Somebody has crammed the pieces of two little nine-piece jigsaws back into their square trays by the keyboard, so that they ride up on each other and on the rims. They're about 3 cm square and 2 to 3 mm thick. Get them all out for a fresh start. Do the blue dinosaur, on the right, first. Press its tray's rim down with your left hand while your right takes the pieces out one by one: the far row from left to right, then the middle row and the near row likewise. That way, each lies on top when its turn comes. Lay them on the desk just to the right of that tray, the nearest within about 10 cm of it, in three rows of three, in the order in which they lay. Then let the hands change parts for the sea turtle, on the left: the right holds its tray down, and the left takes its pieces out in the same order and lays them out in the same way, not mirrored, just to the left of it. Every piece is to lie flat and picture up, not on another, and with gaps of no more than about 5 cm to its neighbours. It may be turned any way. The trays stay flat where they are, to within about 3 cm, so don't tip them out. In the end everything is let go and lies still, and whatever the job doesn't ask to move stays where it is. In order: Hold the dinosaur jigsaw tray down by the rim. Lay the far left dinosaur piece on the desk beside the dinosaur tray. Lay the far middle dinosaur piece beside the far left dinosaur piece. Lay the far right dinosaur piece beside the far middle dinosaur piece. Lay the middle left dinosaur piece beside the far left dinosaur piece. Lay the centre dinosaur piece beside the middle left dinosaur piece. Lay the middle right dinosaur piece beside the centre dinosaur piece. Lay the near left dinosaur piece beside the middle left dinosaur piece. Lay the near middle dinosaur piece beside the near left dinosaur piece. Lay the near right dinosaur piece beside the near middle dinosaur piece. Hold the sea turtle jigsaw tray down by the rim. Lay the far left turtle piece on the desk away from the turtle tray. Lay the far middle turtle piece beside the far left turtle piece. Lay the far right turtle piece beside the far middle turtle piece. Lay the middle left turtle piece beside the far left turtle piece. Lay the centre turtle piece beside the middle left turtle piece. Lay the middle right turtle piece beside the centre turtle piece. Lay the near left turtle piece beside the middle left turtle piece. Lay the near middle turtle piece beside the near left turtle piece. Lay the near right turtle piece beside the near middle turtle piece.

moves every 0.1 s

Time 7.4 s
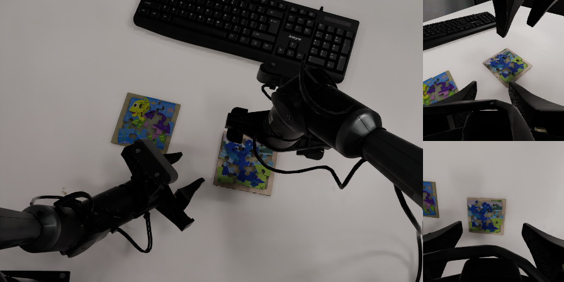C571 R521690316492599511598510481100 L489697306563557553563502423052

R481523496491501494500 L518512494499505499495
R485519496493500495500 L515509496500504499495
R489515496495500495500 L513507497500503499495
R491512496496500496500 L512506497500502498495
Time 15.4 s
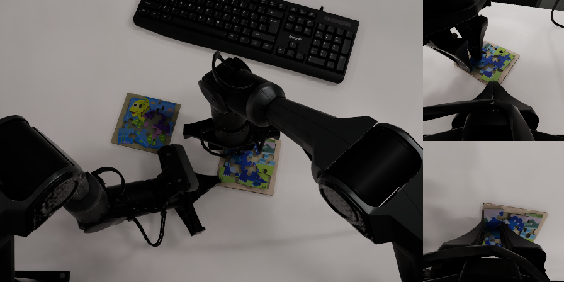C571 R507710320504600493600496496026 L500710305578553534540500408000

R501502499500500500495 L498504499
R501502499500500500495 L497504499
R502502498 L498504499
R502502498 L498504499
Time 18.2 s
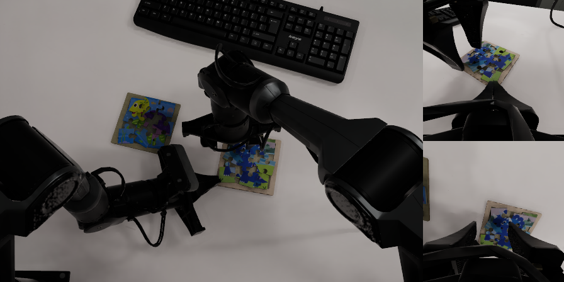C571 R507705321503600494600498507053 L500710305578553534540500408000

R504500502500477502500 L498504499
R505501503500476501500 L498504499
R506502503500476501500 L498504499
R506503503500476501500 L498504499
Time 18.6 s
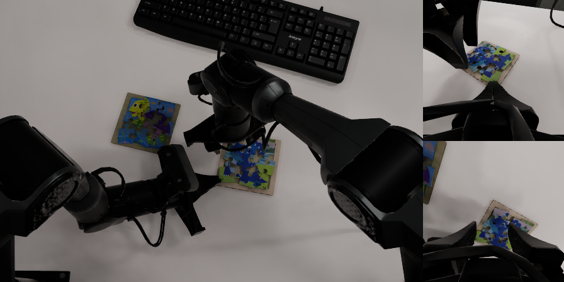C571 R507704321502600493594500533053 L500710305578553534540500408000

R506503504500476501500 L497504499
R507503504500476501500 L497504499
R507503504500476501500 L498504499
R507503504500476501500 L498504499
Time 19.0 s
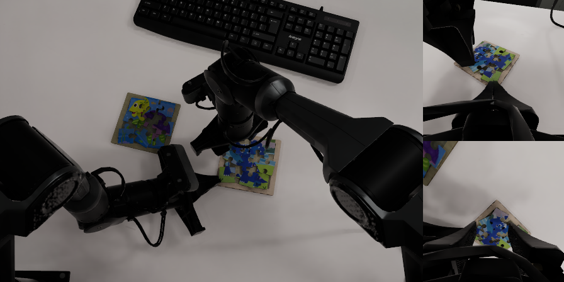C571 R508704321502600492583503556053 L500710305578553534540500408000

R507502504500476501500 L498504499
R506502505500476501500 L498504499
R506503504500479501500 L498504499
R506503504500481501500 L498504499
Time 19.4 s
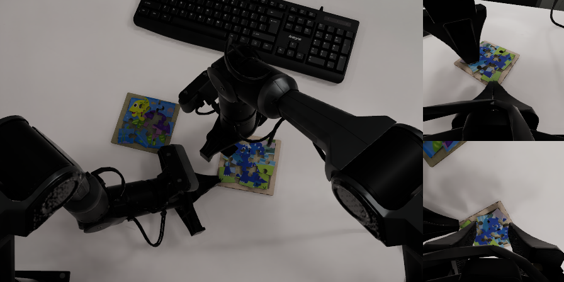C571 R509704322502600491566505575053 L500710305578553534540500408000

R505505503499489501500 L498504499
R503508503499495501500 L498504499
R502510502499500501500 L498504499
R502512501499501502500 L497504499
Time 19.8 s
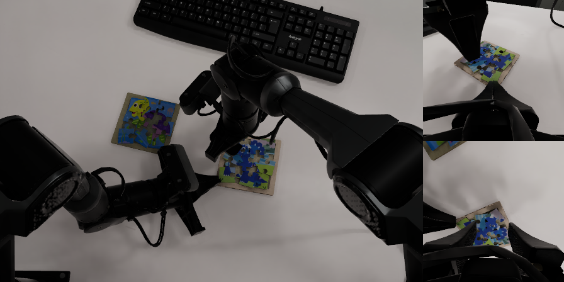C571 R509704323501600491561506579053 L500710305578553534540500408000

R501511501 L497504499
R501511500 L498504499
R502509499 L498503499
R502509499 L498504499
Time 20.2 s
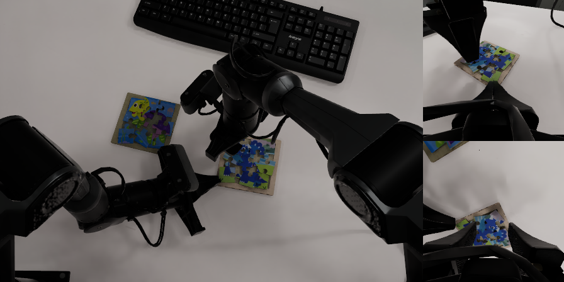C571 R509705323500600491561507579053 L500710305578553534540500408000

R502509499 L498504499
R502509499 L498504499
R502507499 L498504499
R501505499 L498504499
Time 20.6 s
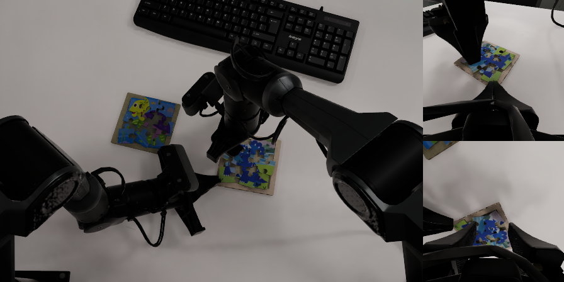C571 R510707323500600490561508579053 L500710305578553534540500408000

L498504499
L498504499
L498504499
L498504499
L497504499
R500505501500505499500 L498504499
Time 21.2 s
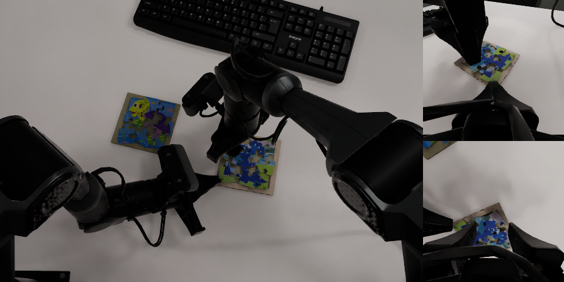C571 R510707323500600490561508578053 L500710305578553534540500408000

R499510503501509499500 L498504499
R499511502501509499500 L498504499
R500510501501506499500 L498504499
R501506500 L498504499
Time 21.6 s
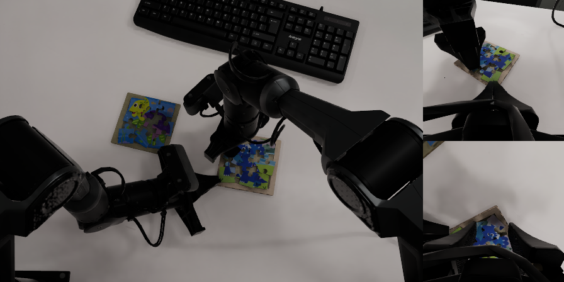C571 R510711323500600491567507574053 L500710305578553534540500408000

R501504499 L498504499
R500503500501500500495 L498504499
R500502500501500500495 L498504499
R500502499500500500495 L498504499
